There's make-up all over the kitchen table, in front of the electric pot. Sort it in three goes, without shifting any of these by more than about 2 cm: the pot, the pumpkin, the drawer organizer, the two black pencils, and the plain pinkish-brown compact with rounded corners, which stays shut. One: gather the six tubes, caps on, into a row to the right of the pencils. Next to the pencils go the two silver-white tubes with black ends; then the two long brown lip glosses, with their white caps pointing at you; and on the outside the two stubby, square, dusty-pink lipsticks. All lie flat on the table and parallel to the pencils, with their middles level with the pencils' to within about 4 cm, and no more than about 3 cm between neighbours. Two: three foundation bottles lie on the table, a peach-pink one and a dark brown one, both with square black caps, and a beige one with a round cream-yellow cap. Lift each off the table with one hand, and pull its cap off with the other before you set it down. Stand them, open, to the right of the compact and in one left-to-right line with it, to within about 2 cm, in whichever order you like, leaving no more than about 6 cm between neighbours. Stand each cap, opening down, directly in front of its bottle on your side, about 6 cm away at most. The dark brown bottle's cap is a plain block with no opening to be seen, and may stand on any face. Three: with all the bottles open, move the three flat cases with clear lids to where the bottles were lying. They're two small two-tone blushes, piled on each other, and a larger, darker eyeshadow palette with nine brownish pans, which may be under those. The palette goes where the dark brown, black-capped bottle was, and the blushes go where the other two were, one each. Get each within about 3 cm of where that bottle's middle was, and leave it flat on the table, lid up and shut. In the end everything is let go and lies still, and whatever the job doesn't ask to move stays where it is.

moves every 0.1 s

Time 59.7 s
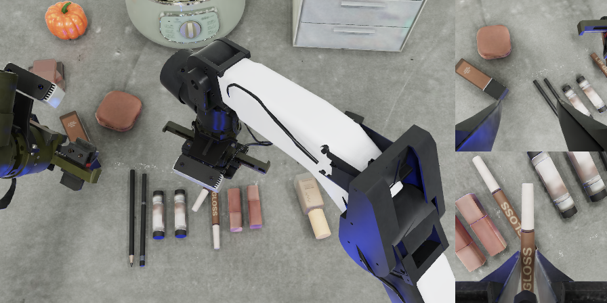C561 R493662328495599489409500542012 L448632326525583550588501453050

R496505488499477498490
R496505488499477498490
R497504488498477498490
R496505486498477498490
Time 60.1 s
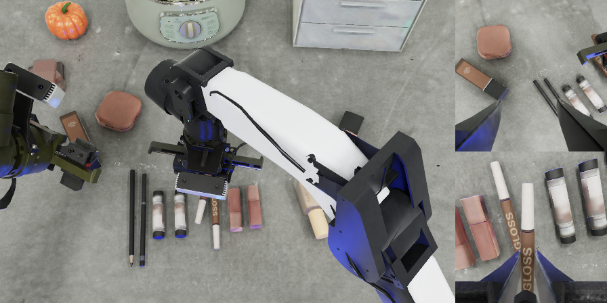C561 R490663324498599489401500515012 L448632326525583550588501453050

R495507484498477498490
R495512484499482498490
R497516486499489498490
R497515490499493498490
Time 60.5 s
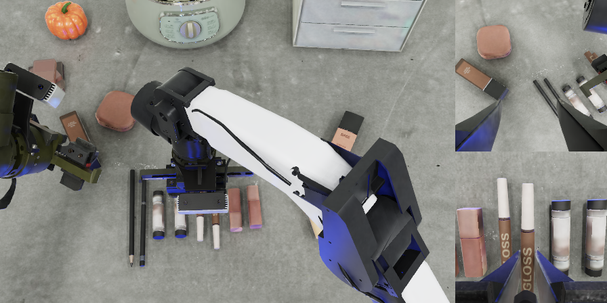C561 R488667319501599488400501496012 L448632326525583550588501453050

R498509494499495499490
R500509496499497499490
R502512497
R502512498
